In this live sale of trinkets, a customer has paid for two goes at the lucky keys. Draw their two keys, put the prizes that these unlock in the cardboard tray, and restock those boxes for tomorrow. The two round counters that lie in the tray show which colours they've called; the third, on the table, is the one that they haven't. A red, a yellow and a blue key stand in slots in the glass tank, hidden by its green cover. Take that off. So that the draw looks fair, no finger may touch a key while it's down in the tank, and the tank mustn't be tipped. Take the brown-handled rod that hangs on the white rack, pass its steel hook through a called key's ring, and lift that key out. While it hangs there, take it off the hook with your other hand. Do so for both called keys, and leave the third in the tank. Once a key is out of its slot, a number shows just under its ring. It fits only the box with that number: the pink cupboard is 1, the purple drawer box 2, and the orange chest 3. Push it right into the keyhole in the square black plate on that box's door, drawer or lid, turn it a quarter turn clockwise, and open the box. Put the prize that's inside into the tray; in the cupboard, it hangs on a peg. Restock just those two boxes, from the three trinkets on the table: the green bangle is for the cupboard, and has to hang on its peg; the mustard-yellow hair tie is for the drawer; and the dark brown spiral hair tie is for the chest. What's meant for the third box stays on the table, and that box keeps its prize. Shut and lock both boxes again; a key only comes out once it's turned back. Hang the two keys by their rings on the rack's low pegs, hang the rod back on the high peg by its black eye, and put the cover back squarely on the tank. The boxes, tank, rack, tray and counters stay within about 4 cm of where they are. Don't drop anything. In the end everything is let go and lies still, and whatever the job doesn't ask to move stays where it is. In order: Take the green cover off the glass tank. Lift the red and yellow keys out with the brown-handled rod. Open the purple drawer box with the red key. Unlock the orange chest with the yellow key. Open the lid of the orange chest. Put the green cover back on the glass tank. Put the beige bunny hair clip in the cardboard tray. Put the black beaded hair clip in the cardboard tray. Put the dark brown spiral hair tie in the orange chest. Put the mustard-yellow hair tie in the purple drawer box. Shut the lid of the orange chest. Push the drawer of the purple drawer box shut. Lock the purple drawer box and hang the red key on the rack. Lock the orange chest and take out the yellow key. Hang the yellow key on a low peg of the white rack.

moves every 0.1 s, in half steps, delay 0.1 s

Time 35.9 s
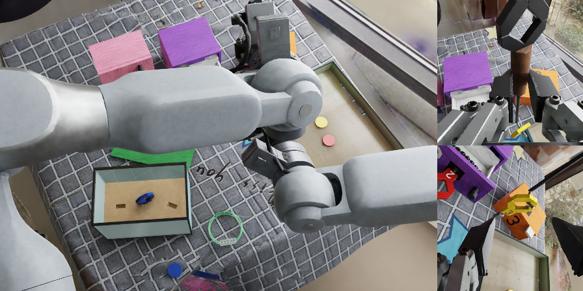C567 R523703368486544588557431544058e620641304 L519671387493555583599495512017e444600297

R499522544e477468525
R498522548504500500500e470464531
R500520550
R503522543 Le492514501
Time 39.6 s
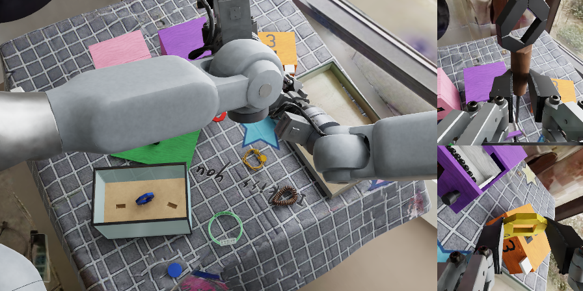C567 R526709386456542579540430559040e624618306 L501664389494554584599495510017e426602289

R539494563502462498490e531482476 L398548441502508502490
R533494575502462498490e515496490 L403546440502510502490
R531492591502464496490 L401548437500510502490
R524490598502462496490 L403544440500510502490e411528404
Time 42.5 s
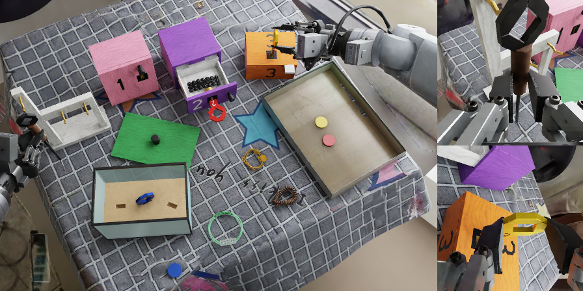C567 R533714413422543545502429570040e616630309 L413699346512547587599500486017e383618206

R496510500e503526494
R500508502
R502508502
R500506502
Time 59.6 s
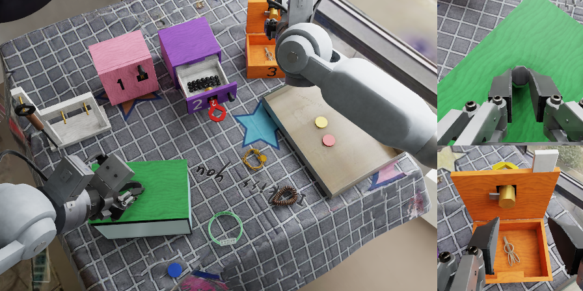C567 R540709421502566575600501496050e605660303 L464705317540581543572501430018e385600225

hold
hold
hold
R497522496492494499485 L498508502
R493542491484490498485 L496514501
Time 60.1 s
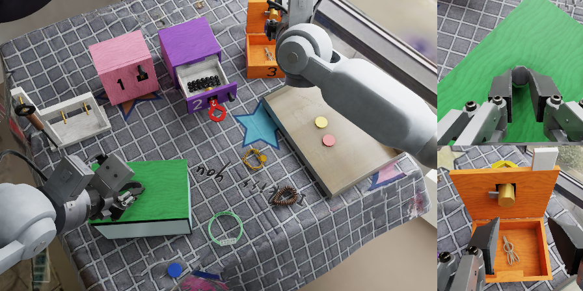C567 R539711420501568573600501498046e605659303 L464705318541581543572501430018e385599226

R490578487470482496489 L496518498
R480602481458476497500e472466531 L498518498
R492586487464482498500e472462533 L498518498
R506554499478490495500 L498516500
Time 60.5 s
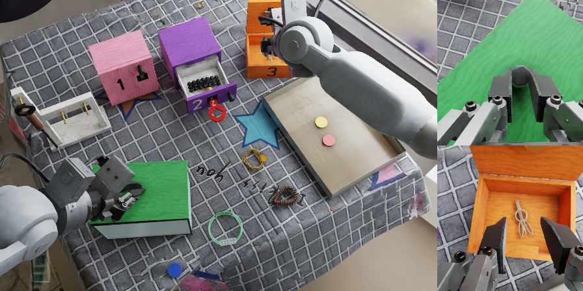C567 R535727416493583556599501511035e602656306 L464708318541581543572501430018e385599227

R504524502490496497500 L498510498
R500506502e497484510 L498504498
R498496502
R500494504
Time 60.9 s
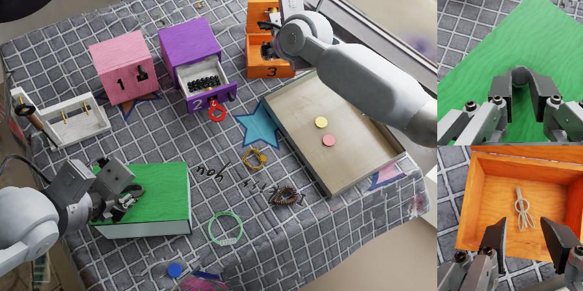C567 R536733415493587549599500514035e599652309 L464709318540581543572501430018e386600228

R500496504
R498496504
R500496504
R498496502
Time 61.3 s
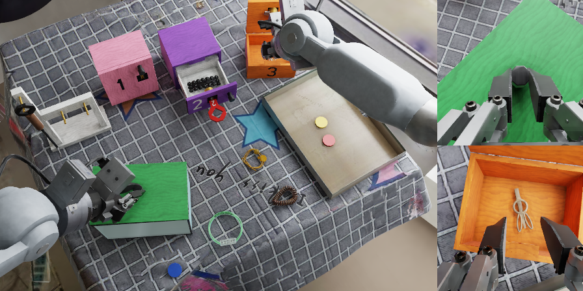C567 R536732416493587549599500514035e599652309 L464709318540581543572501430018e386600228

hold
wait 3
R499510506 L500502500
R497520512498498500500 L500504500
R498532516496500500500 L502504500502502500528
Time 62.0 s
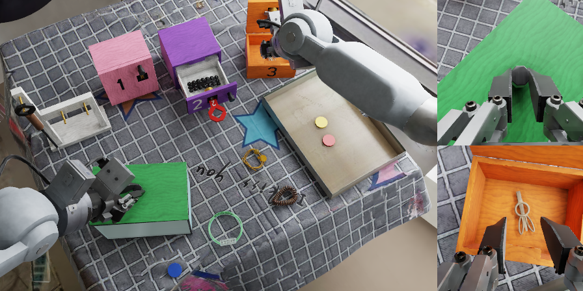C567 R535733416492587549599501515035e598651310 L464709318541581543572501430018e385600228

R502536518496500500500e467476520 L502502500502502500528
R504534517e471472519 L497484496500500500522
R514526520 L493466491500500500506
R508524513 L502454516500504504500
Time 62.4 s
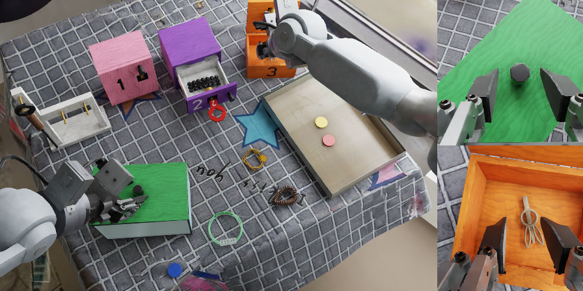C567 R534740420491588548599501516035e592648313 L462707317540581543572501430045e386598229

R505520511 L513452542497508506500
R505512507e485484508 L524466586499514510500
R504506500e493478509 L530488613498518514500
R506504501498500498475 L535498621496518514500
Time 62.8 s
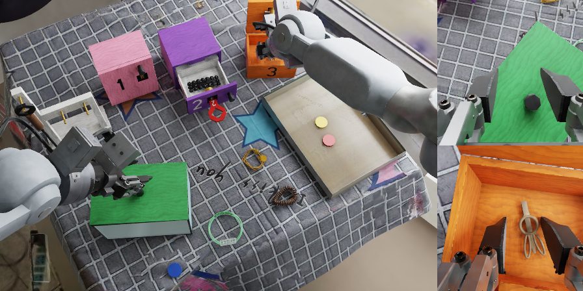C567 R534742421491588548599502515035e589647314 L467701327540584537566503424045e391592239

R504504500498500500475 L533498623496516514500
R502502498500500500483 L533500625496516514500
R502502498500500500493 L533502625496516514500
R500490496498500500493e505476509 L531510625499514512500
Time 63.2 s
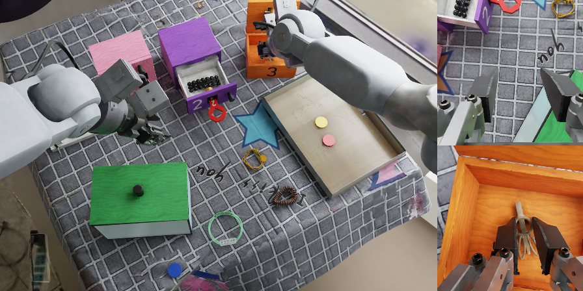C567 R534742422492588548599501515018e589644315 L476702353535590527552505415045e410587270

R502476496498500500492e511466509 L529518623499514512500
R506454501 L528534614499514512500e603536593
R504444500 L528544614499514512500e604554587
R499438492 L521560603499512512500
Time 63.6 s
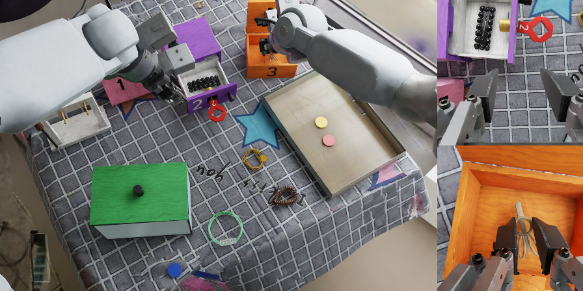C567 R535735420493588546599500515018e592639316 L484709375530593519540506409045e430594289

R496436487 L520566601499510510500
R494446485e530456504 L513550574499506508500
R494458483e524454503 L505528557503502504500e541566523
R503476492 L498508532e511536507
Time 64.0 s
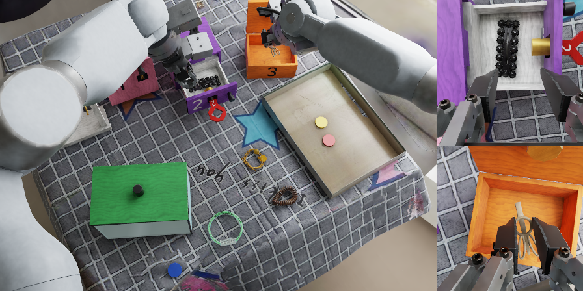C567 R535726418492588546599502515018e597634316 L488720388527595516534506406045e445606299

R502492496 L505502511
L506498503
L506498501
R502498502 L506498501
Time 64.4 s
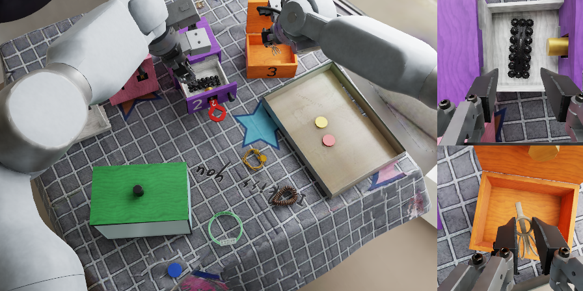C567 R535724417492588547599501516018e599631316 L487721390526595517535507407045e446610300

R502498502 L508498501
L506500501
hold
hold
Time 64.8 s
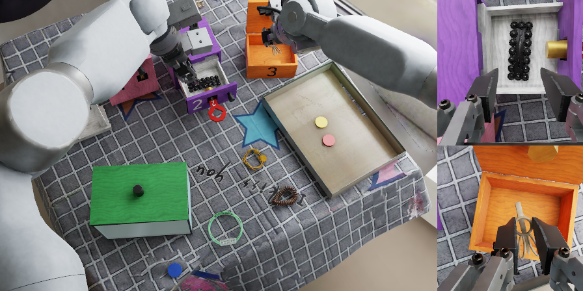C567 R535724417492588547599501515018e600631316 L488720390526595517534507406045e446611300

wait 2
R517502494502498498490 L504512500502502496495
R534504488504496499490 L506526501507506493495
R566512470508492497490 L502538500509508489500
R584518454511488495490e595480463 L504542499509508489500
R593530433504486497490e603478452 L508538501505504495500e484544496
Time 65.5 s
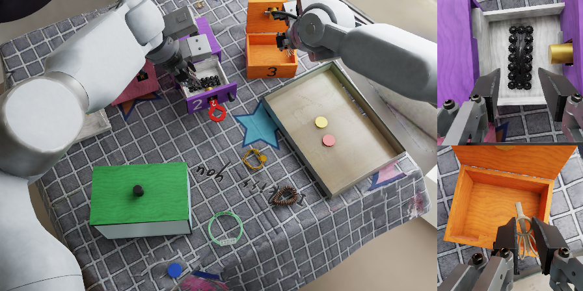C567 R546725414492585551598498518018e610630312 L489726391533592521530511405041e444614299

R588528424502484498490 L510534501e496544500
R582528422500486504490 L511524507
R575532415497486506490 L505520509
R549542433498490504490 L503510504
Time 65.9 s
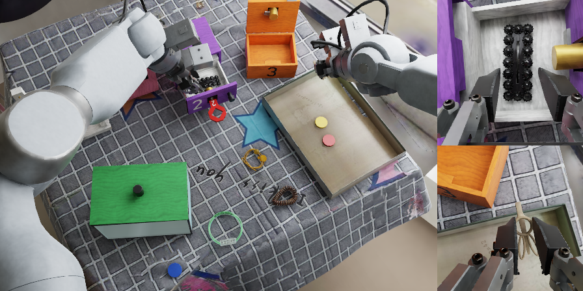C567 R567730399485584552596499529018e630627300 L491732392535591522530512405041e443621299

R526550455496494503490 L500506500
R503550476498496504490 L500506496500502498478
R507552491 L500506496500502498478
R503550494 L499506496498500500485
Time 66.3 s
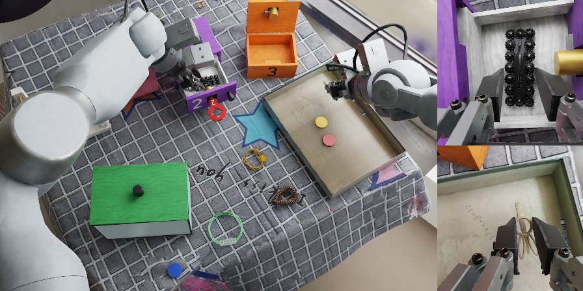C567 R570738393482584551595501531018e635628296 L492732393536591522529512405031e444622300

R499544496 L497506496498500502491
R498524498 L497490496500500502491
R498510498 L496474498500500500491e481490494
R498502500500498500517 L492448497e469476490
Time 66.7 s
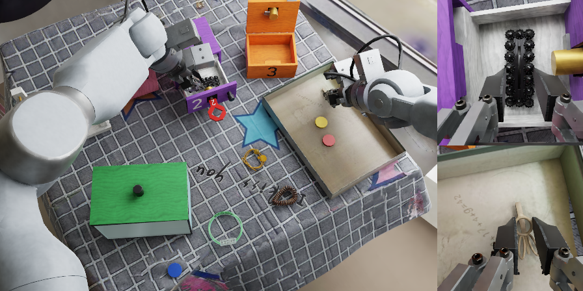C567 R571745393483584551595501531018e633631297 L491732392535591522529511405029e443621299

R496502500500498500517 L494428499
R498504498500498498514 L494432497
L495444493
L497468496
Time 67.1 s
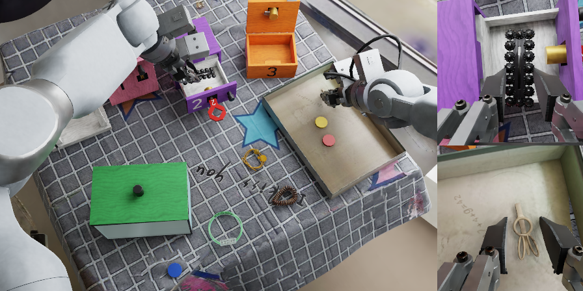C567 R571745393483584551595501531034e633631297 L489720390535591522529511405029e437615297

L502484500
L504494500
L502492502
L501492504
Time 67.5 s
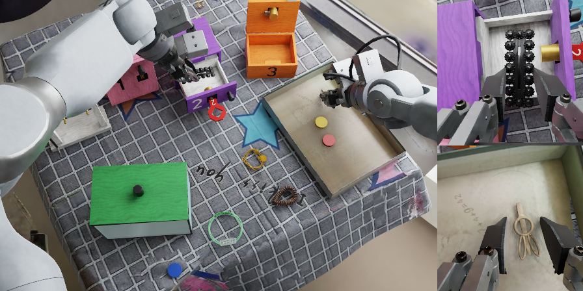C567 R570745393483584551595500532034e633631297 L489719390535591522529511405029e436613297

L501492504
L500494504
L500496504
L500496502
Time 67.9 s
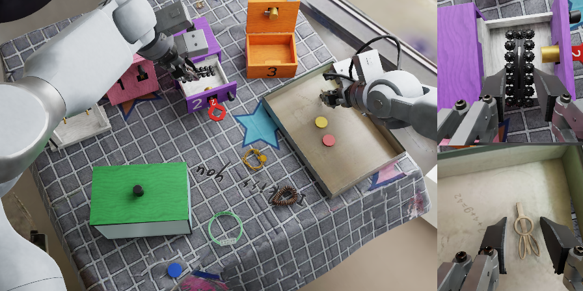C567 R570745393483584551595500532034e633631297 L489718390535591522529511405029e436613296

hold
hold
hold
hold
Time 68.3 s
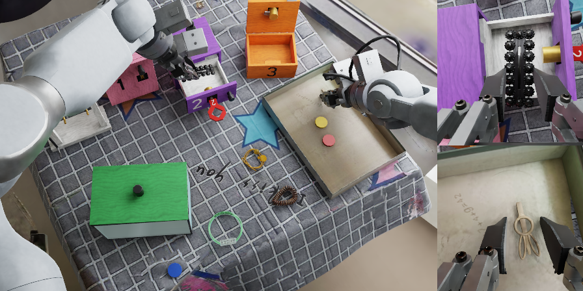C567 R570745393483584551595500532034e633631297 L489718390536591522529512405029e436613296

R500480500 L515496492
R500458500 L530490484498498498490
R487438478502498500540 L565478464499496494490
R474432450502496498540 L589470451499494492490
R451450409502490498536 L610482443499496490490
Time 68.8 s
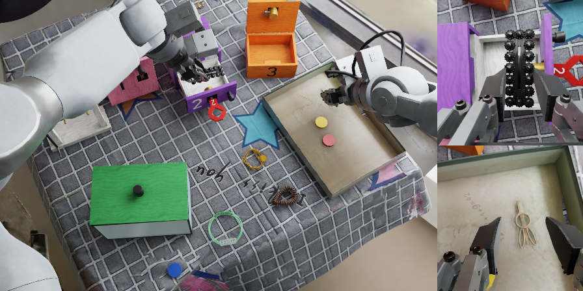C567 R570736387484585550594498533064e637627294 L499714385538590523534510407029e435611296

R441466390504488497518 L613498450499496490490
R439480376504488499508 L608522459497496490490
R439484374502488500500 L611538469496494487490
R444496370500492502500 L612554478496492487490
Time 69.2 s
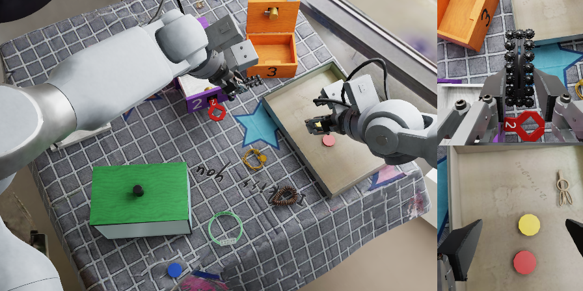C567 R559731364483584552592494540082e643626287 L522716378544586525539506408029e438614297

R444498370501492504500e518528470 L608562487498492488490
R448508367499494506500e516536470 L604566493498492488490
R450508371499496508500 L597566496498490488490
R453510375499498508500 L567560498499492492490
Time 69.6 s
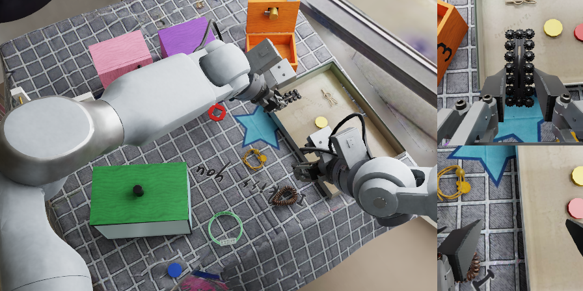C567 R549732339479582553590496543082e645631283 L544728376550582527545501411029e447626300

R457518374497500508500 L538554499500496496490
R466516403495500507500 L511550505
R476512433495498505500e499530488 L504550502
R491502473e504520486 L498548500e522518501
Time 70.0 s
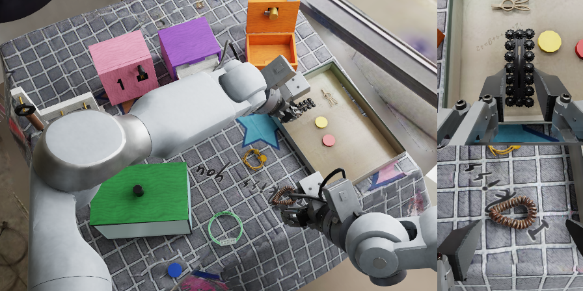C567 R543735321475582551590500543082e645636282 L549737376552581528547500412029e453634301

R497500492 L498542500e522514501
R501496506 L498524500
R503498504 L498512500
R503498504 L498508498498500500517
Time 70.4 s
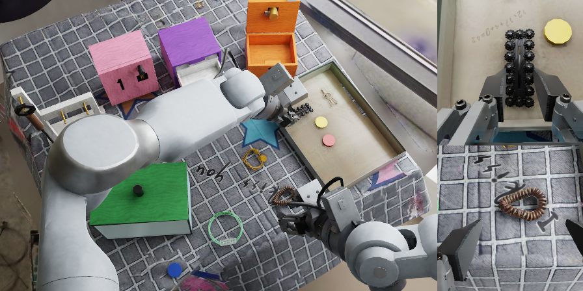C567 R542735318474582551590501543082e645638281 L549742376552581528547500412029e456637301

R503498504 L499508496498500500517
L500506496500500502512
L500504498
L502504496
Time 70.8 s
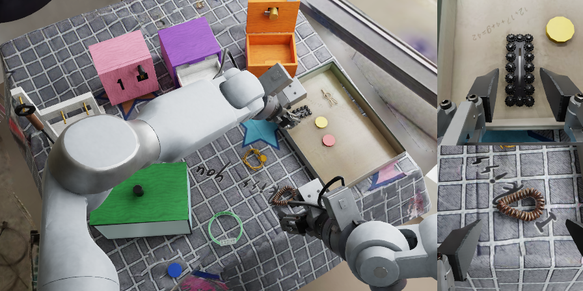C567 R542735318475582551590501543082e645638281 L549743376551581528547500412044e456637301

hold
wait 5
R495510507 L496482500
R492520513500496500500 L494464497
R490534519500492500500 L480436485500498500487
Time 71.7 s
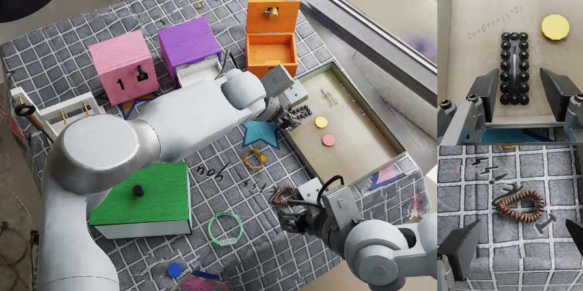C567 R541736319474582551590501544082e645638281 L549742375551582527547500412044e455635300

R491542523500490500500 L466422468498496502487
R492540519500494498500 L450438435495494507491
R496534518 L441460410493492509500
R493528511 L436484395491492511500e432444477
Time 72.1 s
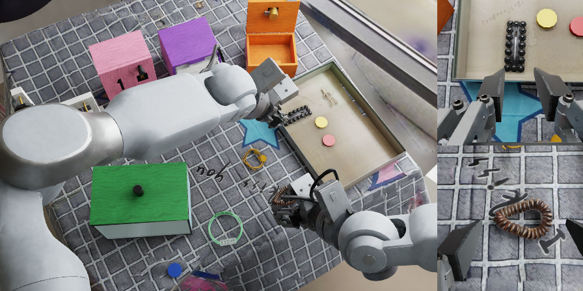C567 R539742324471582550588501548082e642640284 L538731367545585528552500415032e442625299

R495524509 L436494399491492511500e444442477
R496514503e499512496 L433510403493494511500
R500506500e503508492 L429526407493492511500
R500502500500498502471 L453522428493494509500e477474487
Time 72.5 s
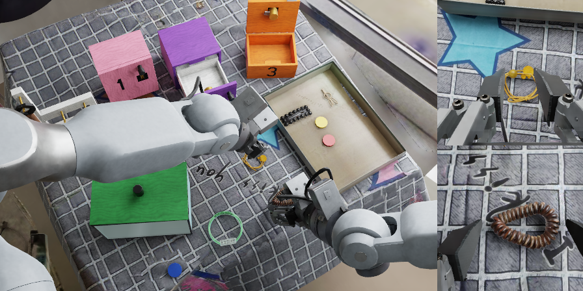C567 R538746325472582550588501548082e641643285 L521732346535590526559500420032e430617294

R500502500500498500471 L474512452495496505500e498466498
R504502500500500498480 L488500484
R500502500500500500495 L495500493
R500488498500500500495 L500496502
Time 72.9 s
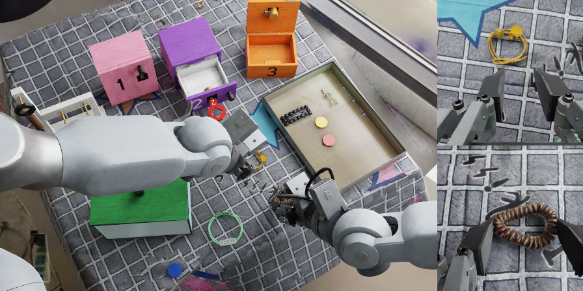C567 R538746326471582550587501549059e641642284 L518734340532592524560500420032e428614293

R500476498500500500495 L500496504
R498454502500500500505 L500496504
R498440504 L498496504e513474506
R496444503 L498498502e515472506
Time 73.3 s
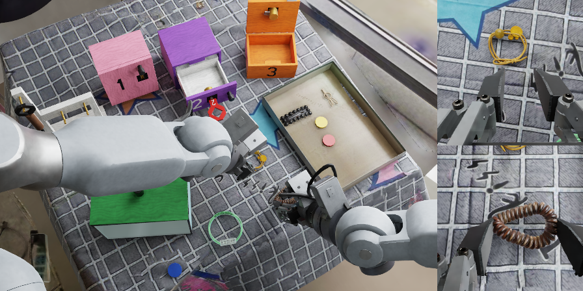C567 R539741325472583549587501549059e642640283 L518734340532591525561500421032e428613293

R496458501
R498478502 L502502496
R498490504e505504491
Re505506493
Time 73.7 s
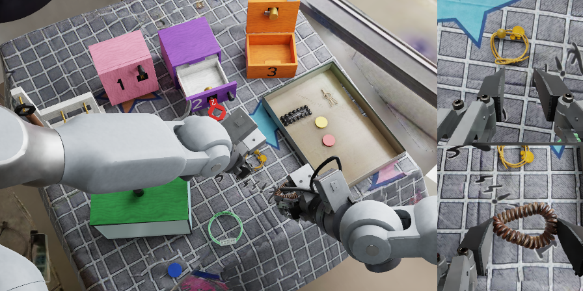C567 R538734325471582549587501549059e644638282 L518734340532592525561500421032e429611293

hold
hold
hold
hold
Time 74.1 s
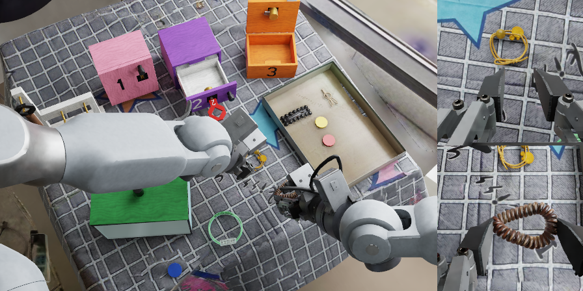C567 R538734325471582549587501549059e644638282 L518734340532591525561500421032e430610293

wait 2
R512494516502502502500 L510510503500504500488
R524490531504504502500 L519520506500506500488
R552482567508508503500 L531536514500508500492
R569476593509512505500 L536546517500508500500
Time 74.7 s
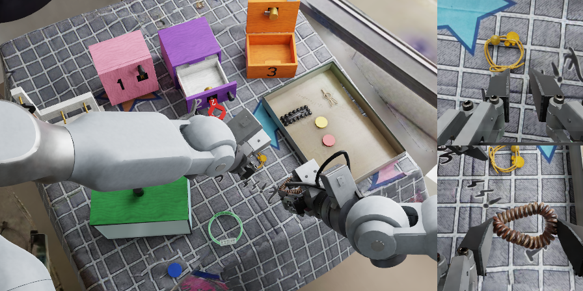C567 R542733329471581551588502548059e647636279 L521736341533591523558500418021e433612295

R573474612512516503500 L524540515500504500500
R560476614510516503500e510498483 L511532511500502500500
R534482617506518503500e491518511 L503524508
R515488621502520500500 L501522504
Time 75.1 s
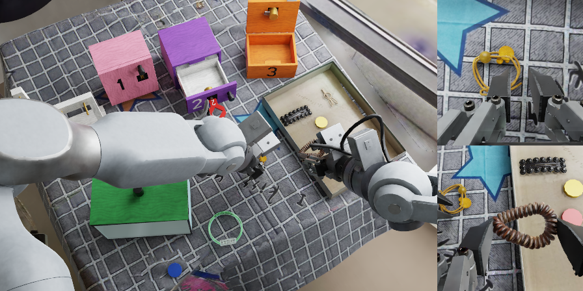C567 R554728350474577559592501539059e649633276 L526743343534591522555500416020e439617298

R482492625498518500500 L500520504
R470492631498520500500 L500520502
R461492634498520500500e420550575 L500514502
R461494634496522498500e412550572 L496512498
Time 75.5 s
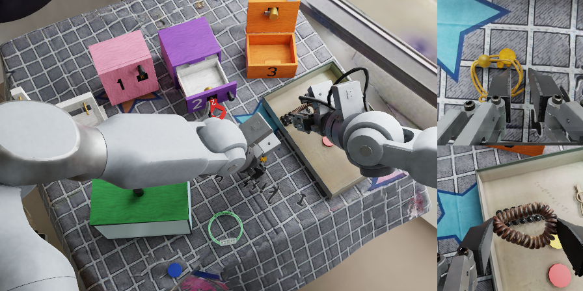C567 R550727375483578560597502526059e639639288 L527746344535591523555500416020e440619298

R461498632496524500500 L495512495498500502481
R461498632496522500500 L495512493498500502481
R465496635496522500500 L490512499500500502490
R467494635496522500500 L490510501
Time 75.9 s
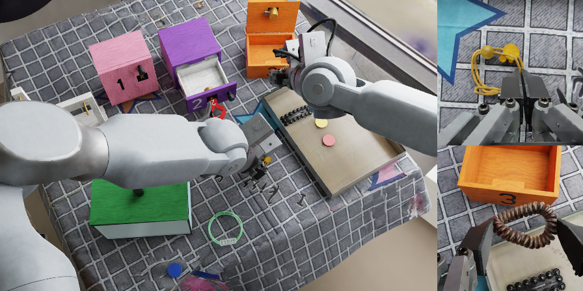C567 R540727400492581559599501512059e619646302 L528746343535591522554499416005e440619298

R477506606496518500500 L490496499
R488516579498514500500 L490484499
R501534540498508498500 L492456501
R506540519 L498434504
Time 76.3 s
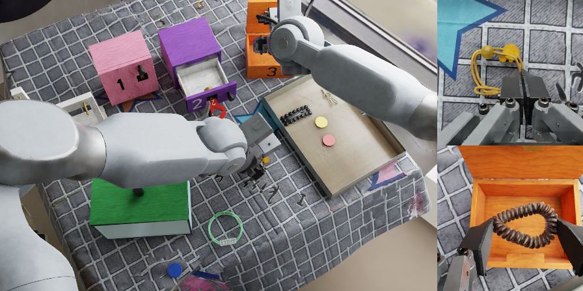C567 R535729419498582558600502502059e599647311 L527744343534592521554499416005e439617298

R505548507 L501442506
R504552502 L500460502
R500546502 L498482500
R502540502 L500492502
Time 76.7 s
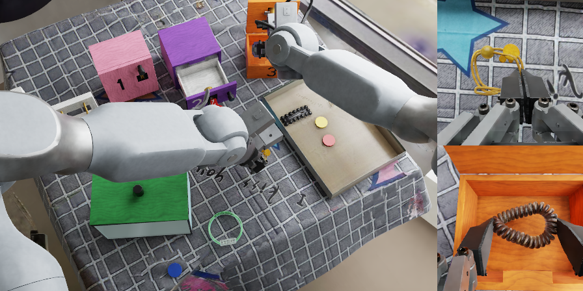C567 R535738421499582558600501501059e594650312 L527734343534591522554500416005e437611297

R502522502
R502510500
R498502500500500500514 L498498504
R496502500500500500511 L498498504
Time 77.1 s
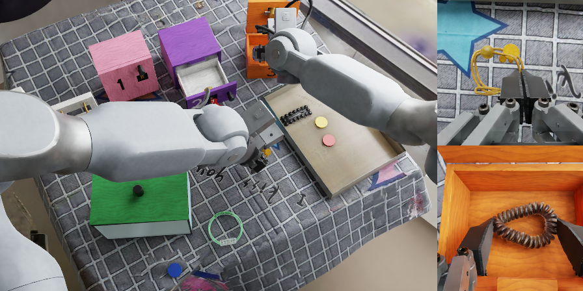C567 R536741421499582557600501501060e592651312 L527734343534591522554500416005e437611297

R496502500500500500507
hold
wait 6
R500480498 L491488511500502498497
R500462496 L481476524502504496497
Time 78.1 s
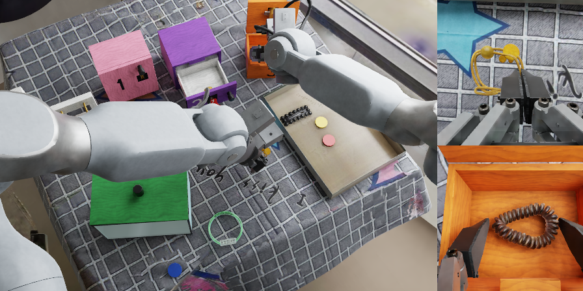C567 R535741421499582557600500500069e593651312 L527733343535591521554499416004e436610296

R498432498 L459452555507508493497
R497412496 L443438570507514489497
R499392506504498502460 L426436590509514491497
R502378516504498502460 L424442593507516493497
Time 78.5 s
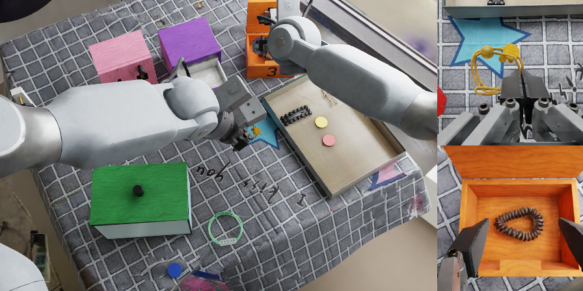C567 R536729420500582557600500500064e597646312 L518723354543588521546499411004e431605293

R514372532504500502460 L421456597504520499497
R519374543506500503469 L412468606503520506497
R538398565508500501481 L412486610501518512497
R550420583508500501492e496440516 L412498612498516516497e562554536
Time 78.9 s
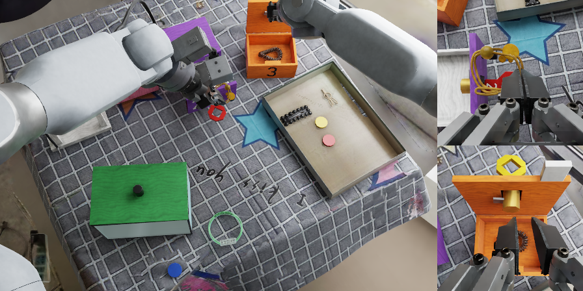C567 R539705426498581559600501501013e601637314 L503715372546588515531500405004e432603293

R542462582e471450521 L429522584496510514497e554570533
R525490574 L456530563499504508497
R511522542 L480544530
R514530518 L488550515
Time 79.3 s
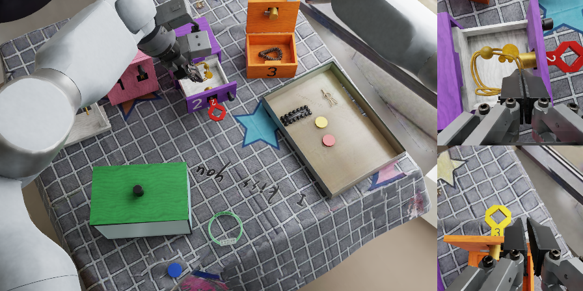C567 R544699440497579561600502502007e595630317 L492719386540591509523500403004e443614299

R511526495 L492556501
R502518480502500500500e525492495 L498556498
R500504470e541486493 L500550498e510548501
R505498462504498497500 L500544498e508544499
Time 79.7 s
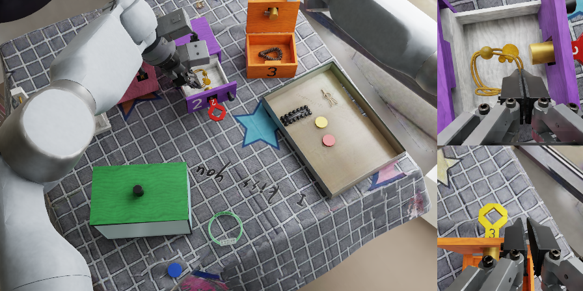C567 R545703440498578562600502500007e596631317 L491729387539592510523500403004e446622300

R498502451504498499500 L504522499
R493510441504498500500 L502508498
R494516437504498500500 L504504497498502500514
R494522435502496500500e547502480 L506504497498502500511
